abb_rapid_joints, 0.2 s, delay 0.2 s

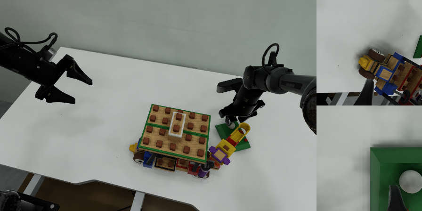R joints 14 132 -86 0 48 -16, 407 -205 70, 0 0 -100, 46 -89 0, 42. L joints 22 95 -56 -45 64 11, 312 262 225, 19 -61 -77, 47 -63 62, 73. Camera 21 -22 643, 56 12 -82, 21 -98 0
T_ROB_R: MoveAbsJ [13.6,131.7,-86.0,0.3,48.4,-16.4], vmax, fine, tool0;
T_ROB_R: g_MoveTo 41.7;
T_ROB_L: MoveAbsJ [21.6,95.1,-55.8,-45.3,64.2,11.0], vmax, fine, tool0;
T_ROB_L: g_MoveTo 73.0;

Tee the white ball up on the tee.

T_ROB_R: MoveAbsJ [13.6,134.0,-85.4,0.8,45.7,-16.4], vmax, fine, tool0;
T_ROB_R: g_MoveTo 41.0;
T_ROB_L: g_MoveTo 73.3;
